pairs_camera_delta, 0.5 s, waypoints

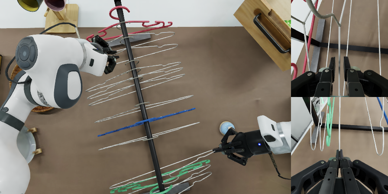R 258 191 673, -72 35 60, -32 -93 16, 3. L -118 -157 700, 39 -19 90, 35 93 4, 17. Camera 874, 0 -16 -99

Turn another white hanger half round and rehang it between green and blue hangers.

R: position x=+159 y=-71 z=-59 rotation rx=+0.0 ry=-0.3 rz=+0.2 grip=-3 | L: position x=-47 y=+45 z=-121 rotation rx=-0.8 ry=+0.0 rz=-5.6 grip=+1
